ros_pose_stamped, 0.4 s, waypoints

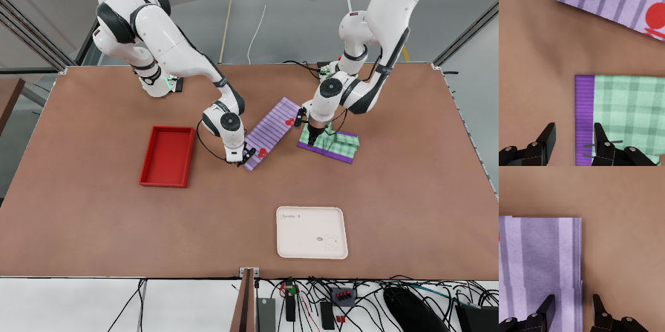R 454 -56 19, -1 -2 -100, 75 -66 0, 46. L 396 309 92, 3 10 -99, -94 35 0, 46. Camera 825 23 939, -33 -1 -94, 0 100 -2
right_pose: {position: {x: 0.4544, y: -0.0560, z: 0.0185}, orientation: {x: 0.910, y: 0.415, z: -0.009, w: 0.006}}
right_gripper: {position: 0.0457}
left_pose: {position: {x: 0.3958, y: 0.3090, z: 0.0916}, orientation: {x: -0.571, y: 0.819, z: 0.030, w: 0.041}}
left_gripper: {position: 0.0461}

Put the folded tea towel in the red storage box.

right_pose: {position: {x: 0.4568, y: -0.0522, z: 0.0108}, orientation: {x: 0.911, y: 0.413, z: 0.001, w: 0.001}}
right_gripper: {position: 0.0000}
left_pose: {position: {x: 0.3959, y: 0.3090, z: 0.0916}, orientation: {x: -0.571, y: 0.820, z: 0.030, w: 0.040}}
left_gripper: {position: 0.0464}
